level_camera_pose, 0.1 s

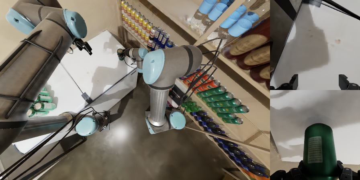R -134 653 568, -70 54 47, -56 0 -83, 63. L -346 471 414, 0 100 0, -90 0 45, 79. Camera 757, 2 97 26, 100 -2 0
R467663392430554547444500417063 L414618353500600500410500545079

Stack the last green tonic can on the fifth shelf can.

R473651389430554547444500417023 L414618353500600500410500545080
